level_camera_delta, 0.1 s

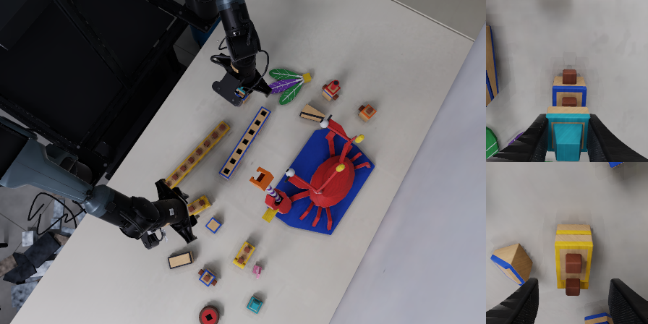R -139 890 72, 29 94 17, -51 0 86, 51. L 2 889 403, 1 100 0, -79 0 62, 30. Camera 964, 0 98 21, 100 0 0

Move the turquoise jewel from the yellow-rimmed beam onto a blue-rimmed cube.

R500500500500500500501 L500501497499501499470
